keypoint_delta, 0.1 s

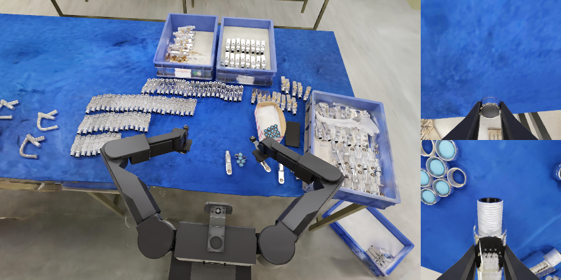R 287 1153 573, -1 100 1, 84 1 54, 28. L -138 1092 586, 0 100 0, 98 0 -22, 23. Camera 1220, 1 86 52, 100 -1 0

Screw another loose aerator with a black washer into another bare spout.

R467490493519501496486501501 L500500500493500502508500498
